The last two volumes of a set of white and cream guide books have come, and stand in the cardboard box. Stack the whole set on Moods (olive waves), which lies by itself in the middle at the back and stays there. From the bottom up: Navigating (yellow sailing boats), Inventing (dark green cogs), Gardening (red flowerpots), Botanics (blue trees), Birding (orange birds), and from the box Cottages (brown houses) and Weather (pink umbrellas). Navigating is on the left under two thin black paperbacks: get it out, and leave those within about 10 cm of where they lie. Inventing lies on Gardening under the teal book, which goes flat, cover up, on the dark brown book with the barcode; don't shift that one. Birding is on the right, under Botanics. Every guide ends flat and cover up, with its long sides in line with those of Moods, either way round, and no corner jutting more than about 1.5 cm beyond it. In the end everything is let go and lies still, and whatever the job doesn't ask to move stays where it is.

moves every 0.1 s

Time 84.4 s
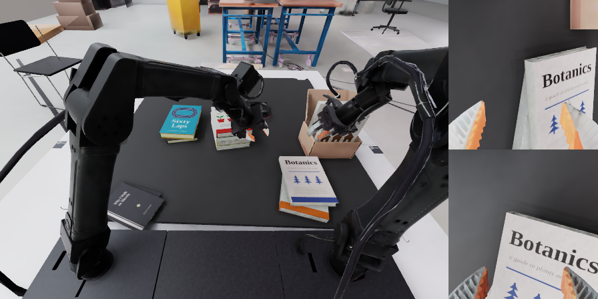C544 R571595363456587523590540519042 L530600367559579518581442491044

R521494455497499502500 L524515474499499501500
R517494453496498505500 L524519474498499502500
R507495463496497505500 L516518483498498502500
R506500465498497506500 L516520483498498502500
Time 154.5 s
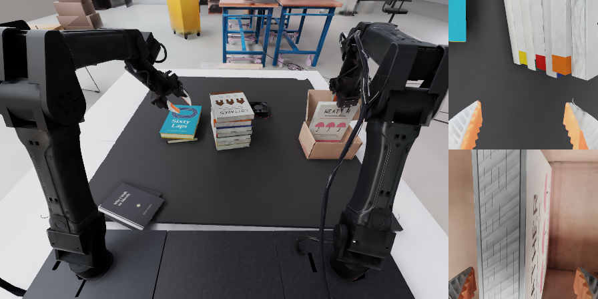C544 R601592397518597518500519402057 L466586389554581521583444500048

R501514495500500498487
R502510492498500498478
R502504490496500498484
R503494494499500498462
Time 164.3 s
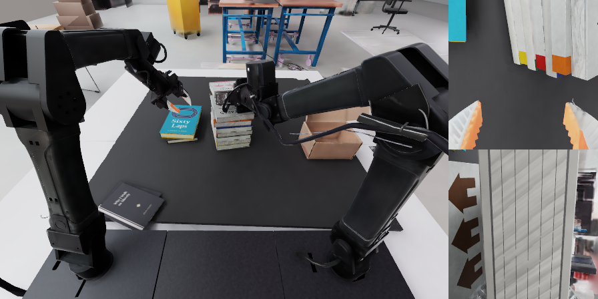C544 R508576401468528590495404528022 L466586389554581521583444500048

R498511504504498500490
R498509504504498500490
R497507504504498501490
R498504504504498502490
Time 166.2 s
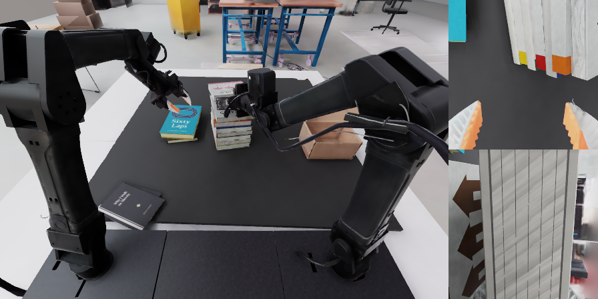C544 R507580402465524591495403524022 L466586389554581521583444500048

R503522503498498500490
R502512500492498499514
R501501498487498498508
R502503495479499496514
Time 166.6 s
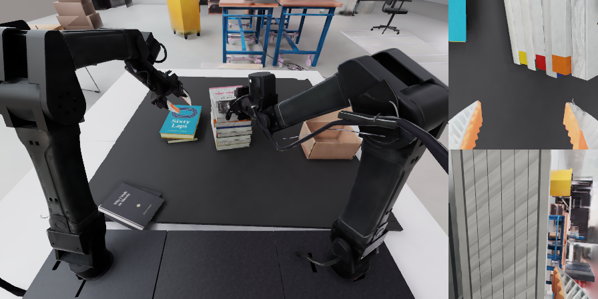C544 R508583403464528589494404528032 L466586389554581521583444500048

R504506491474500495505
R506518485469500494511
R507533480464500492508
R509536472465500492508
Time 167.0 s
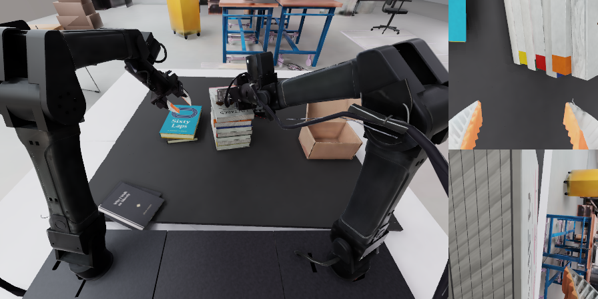C544 R508579404465543583492410543045 L466586389554581521583444500048

R510534466467500493505
R511539458473500493500
R510537453479500494500
R510529454485500496500
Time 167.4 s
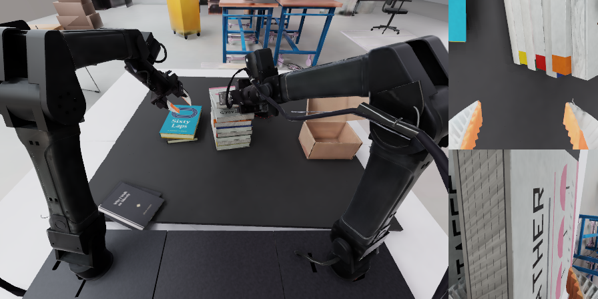C544 R510584398467556576490418556048 L466586389554581521583444500048

R510526456487501496500
R510526460487501495500
R510527461487501495500
R513529458486501493500
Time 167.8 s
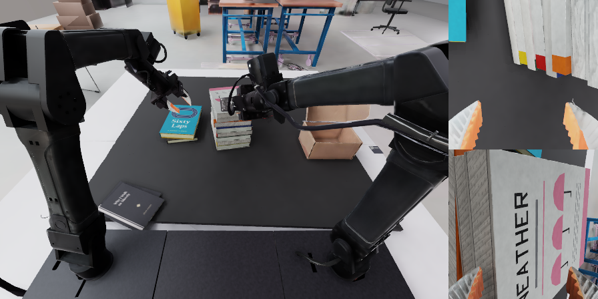C544 R510585390465557575490418557048 L466586389554581521583444500048

R516537456484501491500
R516540459483501490500
R515524463484502491500
R513508466485502492500
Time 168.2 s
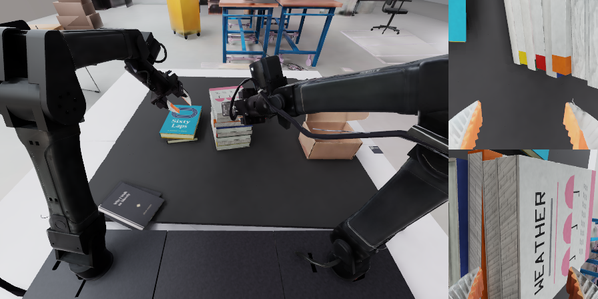C544 R511584384466558574489419558048 L466586389554581521583444500048

R512509470486502492500
R512515476486502492500
R512526479485502492500
R511533480484501491500
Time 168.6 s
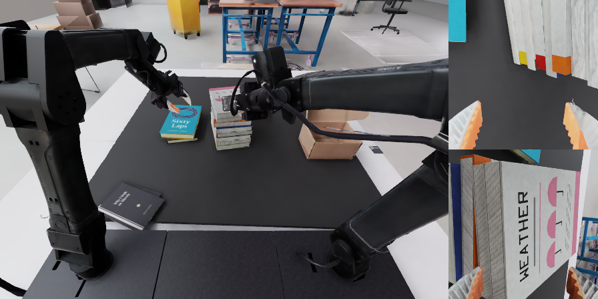C544 R512579382465557575490419557048 L466586389554581521583444500048

R511532480485501491500
R510531481485501492500
R510529482486501492500
R508526484488501493500
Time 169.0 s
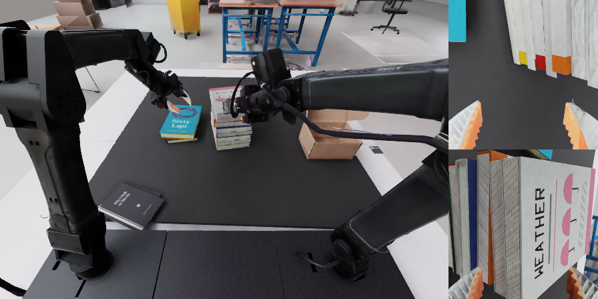C544 R513582380467561572489422561048 L466586389554581521583444500048

R507522486489500494500
R506518489491500495500
R505515492493500496500
R504511495495500497500
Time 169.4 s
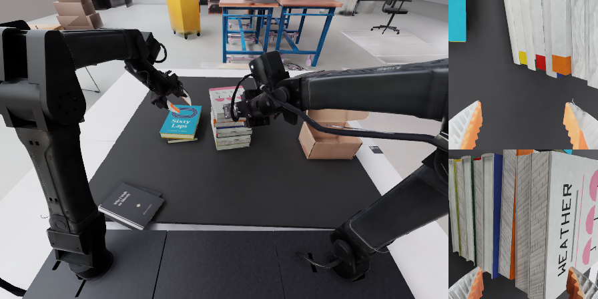C544 R514585378470566569486426566048 L466586389554581521583444500048

R502507497497500498500
R501503499
hold
hold
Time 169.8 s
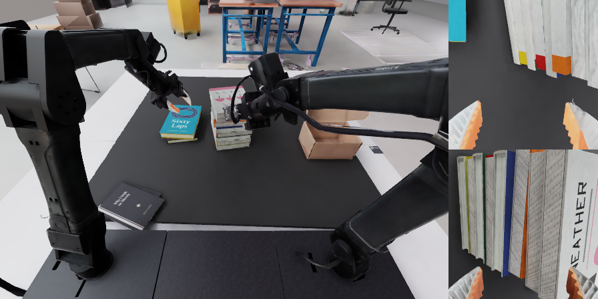C544 R514587377471569566485428568048 L466586389554581521583444500048

hold
R509495500502500501500
R519490499503500502500
R528491498503499501500
R536493496503499501500
R536497494502497500500
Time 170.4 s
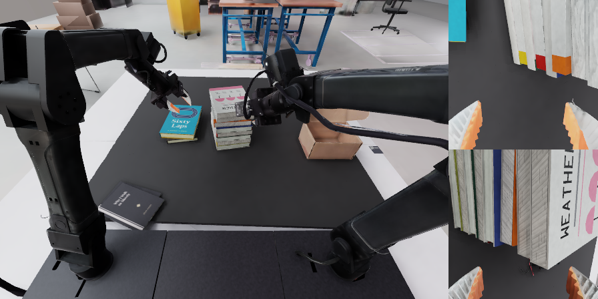C544 R524584378473567569489426567048 L466586389554581521583444500048

R534502492500495500500
R532503492500495500500
R531503491500494499500
R528505490499494499500
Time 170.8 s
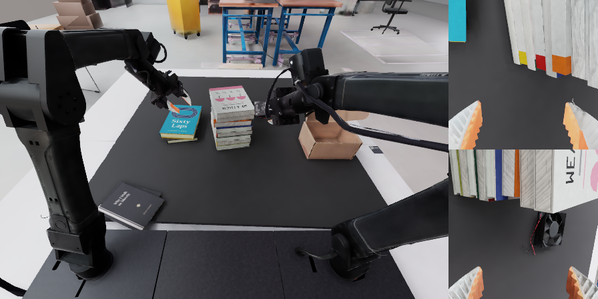C544 R537583378474566570489426566048 L466586389554581521583444500048

R524505490499494499500
R519507490499494500500
R509507490499494500500
R507507490499494500500
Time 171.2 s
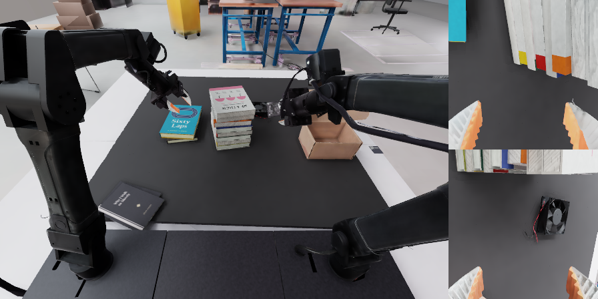C544 R544584378473567570488426566048 L466586389554581521583444500048

R506506491499494500500
R509506491498496500500
R508506491498496500500
R506506491498496500500
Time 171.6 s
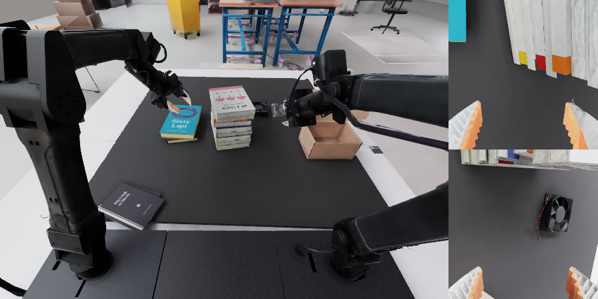C544 R547585378473568568487427567048 L466586389554581521583444500048

R506506492499496500500
R506506492499496501500
R504506492499496501500
R501506492499496501500
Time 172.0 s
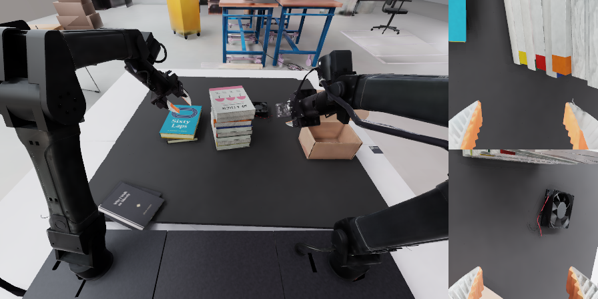C544 R549585378473568568487427567048 L466586389554581521583444500048

R498505491499496500500
R498506491499497500500
R498506492499497500500
R498505492499497501500
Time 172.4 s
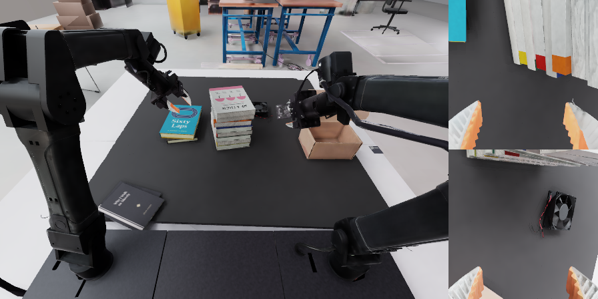C544 R549586377472568567486428568048 L466586389554581521583444500048

R498503494
R499500496
R500500498
hold
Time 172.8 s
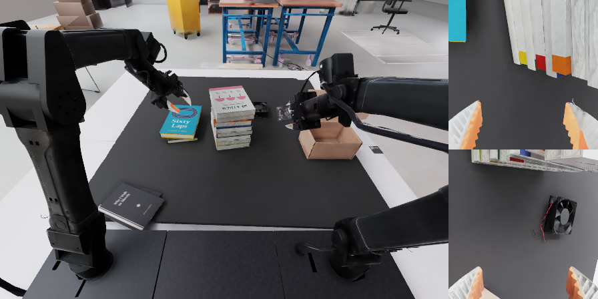C544 R549586376470568567485427567048 L466586389554581521583444500048

hold
hold
hold
hold
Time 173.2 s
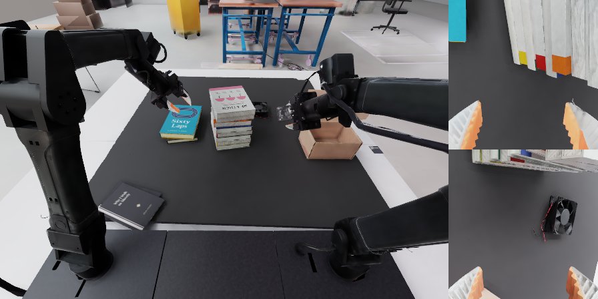C544 R549586376470568567485427567048 L466586389554581521583444500048

hold
hold
hold
hold
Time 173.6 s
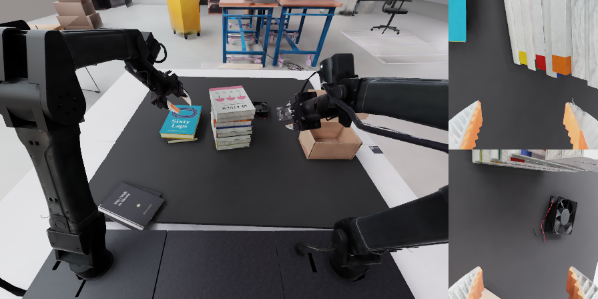C544 R549586376470568567486427567048 L466586389554581521583444500048

hold
hold
hold
hold
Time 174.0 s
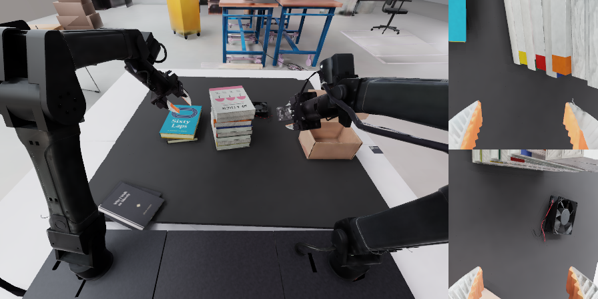C544 R549586376470568567486427567048 L466586389554581521583444500048

done
